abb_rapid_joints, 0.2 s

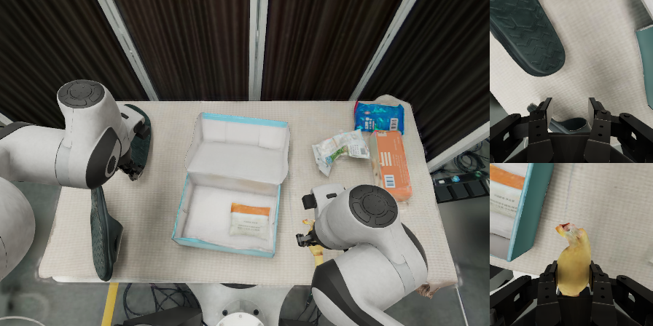R joints 51 -30 -44 -167 -30 141 -29, 317 -168 151, -1 4 -100, 30 -95 -4, 34. L joints 31 -7 -23 -145 10 137 -22, 437 341 185, -4 16 -99, -39 -91 -13, 44. Camera 189 -9 903, 39 5 -92, 11 -99 -1
T_ROB_R: MoveAbsJ [50.8,-29.9,-44.2,-166.9,-29.6,140.8,-28.6], vmax, fine, tool0;
T_ROB_R: g_MoveTo 33.9;
T_ROB_L: MoveAbsJ [31.2,-6.7,-23.0,-144.8,10.1,137.0,-21.7], vmax, fine, tool0;
T_ROB_L: g_MoveTo 43.9;

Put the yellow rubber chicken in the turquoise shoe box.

T_ROB_R: MoveAbsJ [61.2,-20.7,-40.7,-158.8,-21.5,140.7,-16.1], vmax, fine, tool0;
T_ROB_R: g_MoveTo 0.0;
T_ROB_L: g_MoveTo 44.0;
